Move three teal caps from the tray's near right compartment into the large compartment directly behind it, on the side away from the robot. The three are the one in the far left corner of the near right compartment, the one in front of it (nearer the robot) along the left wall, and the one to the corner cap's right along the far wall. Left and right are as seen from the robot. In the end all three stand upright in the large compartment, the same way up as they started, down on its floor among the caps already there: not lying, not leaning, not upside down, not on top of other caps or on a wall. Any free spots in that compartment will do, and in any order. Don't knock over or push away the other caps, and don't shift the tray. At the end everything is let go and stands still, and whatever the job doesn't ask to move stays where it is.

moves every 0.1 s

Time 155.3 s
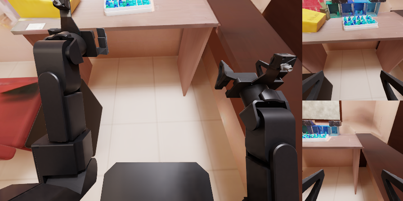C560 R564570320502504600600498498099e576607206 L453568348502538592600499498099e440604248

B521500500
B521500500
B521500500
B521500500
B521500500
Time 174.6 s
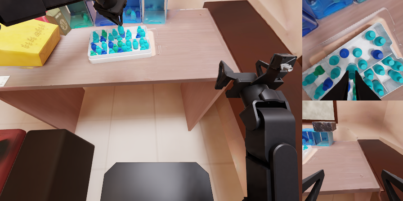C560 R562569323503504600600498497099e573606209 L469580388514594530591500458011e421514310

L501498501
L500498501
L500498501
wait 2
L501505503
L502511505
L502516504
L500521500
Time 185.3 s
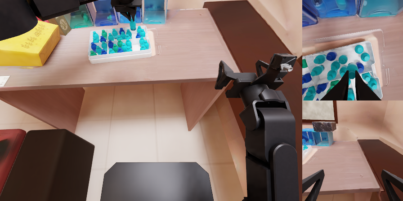C560 R562569323503504600600498497099e573606209 L481577391504594534600499491011e436514314

L504506505
L503504504
L502502503
hold
hold
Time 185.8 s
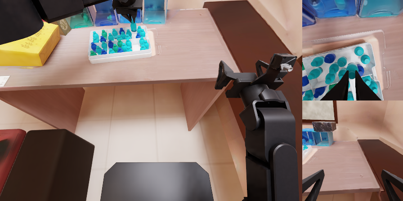C560 R562569323503504600600498497099e573606209 L481579392504594534600499492011e438515315

L502499501
L502499501
L502499501
hold
hold
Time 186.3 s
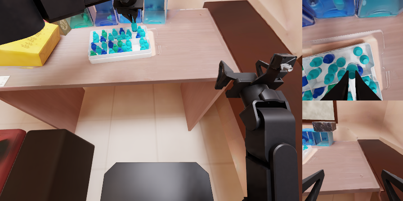C560 R562569323503504600600498497099e573606209 L482579392504594534600499491011e438515315

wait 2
L500504503
L501510506
L500517504
L500521500
L499521498
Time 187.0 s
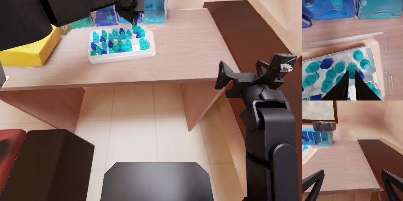C560 R562569323503504600600498497099e573606209 L482583394504594535600499491011e441518315

L499515499
L500511499
L500511499
L500512498
L501513498
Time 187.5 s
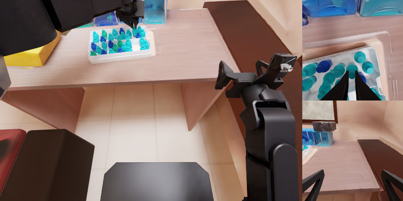C560 R562569323503504600600498497099e573606209 L482587394504594535600499491011e441520315

L501511498
L501508498
L500505498
L500504499
L500504499
L500504499
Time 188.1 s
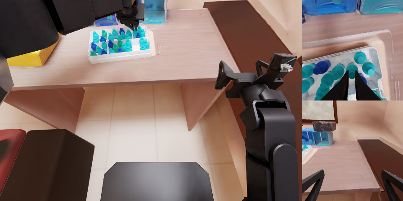C560 R562569323503504600600498497099e573606209 L482589394504594535600499491011e442521315

L500503499
hold
hold
hold
L500500500500500500514
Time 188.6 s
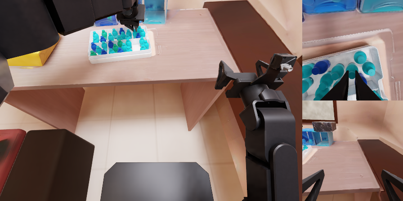C560 R562569323503504600600498497099e573606209 L482590394504594534600499491012e442521315

L500500500500500500512
L500500500500500500508
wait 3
L500496500
L500492500
L501486501
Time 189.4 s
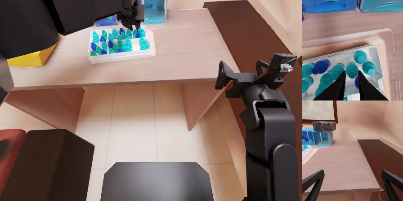C560 R562569323503504600600498497099e573606209 L482590394503594533600499491022e442521315

L500481501
L501476502
L501476503
L503482493501496500500
L505485484501491500500
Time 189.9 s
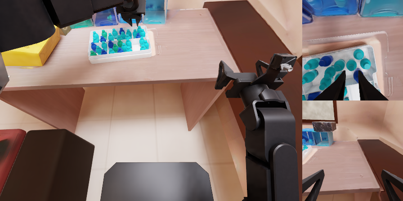C560 R562569323503504600600498497099e573606209 L483583393501594534600501495022e442518315

L513489473501491499500
L515492471500492498500
L515493473500495497500
L511498479500495498500
L507502482500494498500
